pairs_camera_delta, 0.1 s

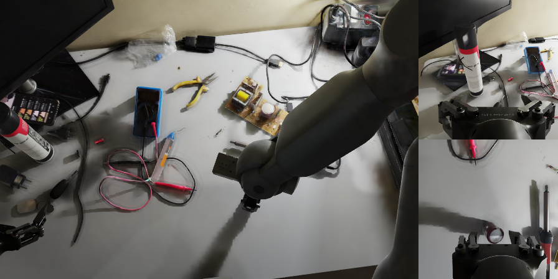R 104 126 986, 4 25 97, 33 -92 22, 56. L -377 121 835, 10 -56 82, 99 16 -1, 102. Camera 999, 0 -34 -94

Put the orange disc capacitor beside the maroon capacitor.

R: position x=-2 y=-2 z=-1 rotation rx=+0.1 ry=-0.1 rz=+0.1 grip=+1
